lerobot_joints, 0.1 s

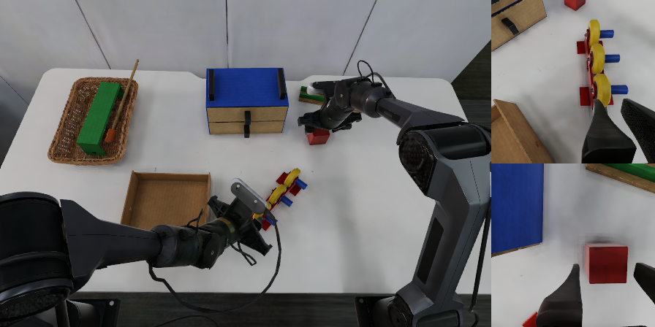R joints 9 125 -89 -5 41 7, 475 -237 61, 25 3 -97, 9 -100 -1, 72. L joints -66 107 -39 -47 -20 29, 209 -32 85, 48 -47 -74, -69 -73 2, 29. Camera 0 10 733, 47 -4 -88, -2 -100 3
{"right_j1.pos": 9.0, "right_j2.pos": 125.3, "right_j3.pos": -88.5, "right_j4.pos": -4.9, "right_j5.pos": 41.0, "right_j6.pos": 6.8, "right_grip.pos": 73, "left_j1.pos": -65.9, "left_j2.pos": 106.9, "left_j3.pos": -39.3, "left_j4.pos": -47.2, "left_j5.pos": -19.9, "left_j6.pos": 29.0, "left_grip.pos": 29}

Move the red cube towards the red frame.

{"right_j1.pos": 8.7, "right_j2.pos": 127.3, "right_j3.pos": -88.9, "right_j4.pos": -5.0, "right_j5.pos": 39.3, "right_j6.pos": 7.0, "right_grip.pos": 73, "left_j1.pos": -65.9, "left_j2.pos": 106.9, "left_j3.pos": -39.3, "left_j4.pos": -47.2, "left_j5.pos": -19.9, "left_j6.pos": 29.0, "left_grip.pos": 29}
